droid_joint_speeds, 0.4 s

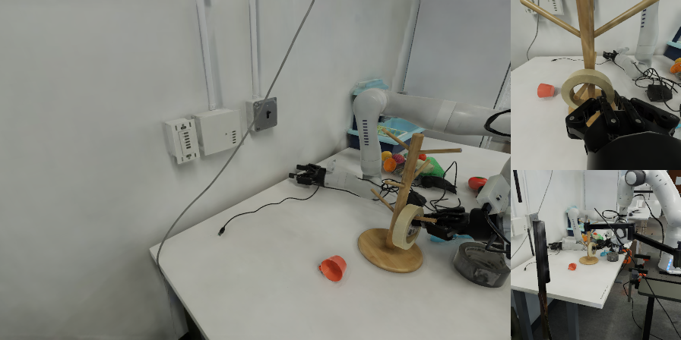R joints -10 36 -14 -135 152 120 14, 577 -187 107, 91 2 -41, 2 -100 -1, 22. Camera 428 471 551, 70 -55 -45, -64 -77 -5

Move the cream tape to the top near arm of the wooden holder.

[-0.02, -0.36, -0.08, -0.40, -0.12, -0.04, -0.06, 1.00]
